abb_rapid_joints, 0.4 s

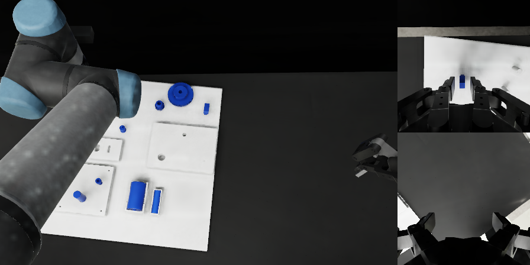R joints -203 -116 115 -90 -91 17, 337 -254 309, 1 -2 -100, -65 -76 1, 85. L joints -190 -60 99 -129 -90 -9, 631 276 40, 0 0 -100, -2 -100 0, 25. Camera 224 19 848, 36 -1 -93, -2 -100 0
T_ROB_R: MoveAbsJ [-203.4,-115.9,115.0,-90.2,-91.0,17.4], vmax, fine, tool0;
T_ROB_R: g_MoveTo 85.0;
T_ROB_L: MoveAbsJ [-190.0,-59.9,98.9,-128.7,-90.2,-8.8], vmax, fine, tool0;
T_ROB_L: g_MoveTo 25.1;

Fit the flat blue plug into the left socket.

T_ROB_L: MoveAbsJ [-190.0,-60.0,99.4,-129.4,-90.1,-9.2], vmax, fine, tool0;
T_ROB_L: g_MoveTo 0.1;
